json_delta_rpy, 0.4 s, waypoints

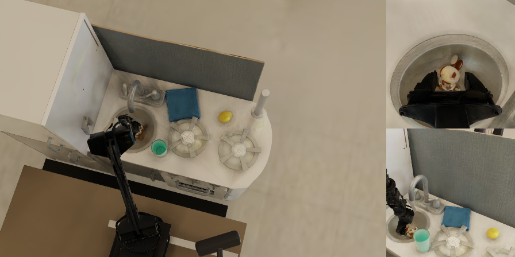R 299 162 -16, 13 5 -99, 91 39 14, 49. Camera 30 -155 1368, 23 8 -97, 27 -96 -2

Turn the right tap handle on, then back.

{"arm": {"position": {"x": -24.6, "y": -9.2, "z": 71.9}, "rotation": {"roll": 2.4, "pitch": -1.4, "yaw": 0.1}, "grip": 0.89}}
